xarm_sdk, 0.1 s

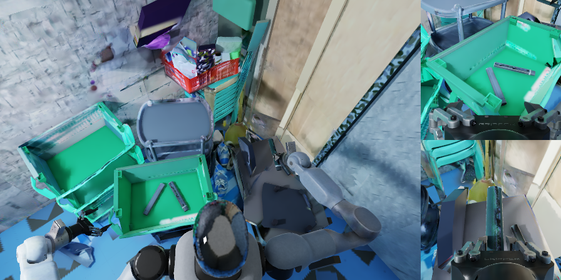R 591 -391 212, 59 6 -81, 10 -99 1, 33. L 230 495 302, 57 -51 -64, -67 -75 0, 103. Camera -104 39 1430, 55 -3 -83, -3 -100 2
right.set_servo_cartesian([591.2, -391.0, 212.5, 179.5, -36.2, 6.2])
right.set_gripper_position(268)
left.set_servo_cartesian([229.7, 495.1, 302.1, -179.8, -50.1, -41.9])
left.set_gripper_position(850)

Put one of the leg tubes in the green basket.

right.set_servo_cartesian([556.7, -333.7, 251.8, 179.7, -37.8, 9.5])
right.set_gripper_position(0)
left.set_servo_cartesian([229.5, 495.3, 301.8, -179.9, -50.0, -41.7])
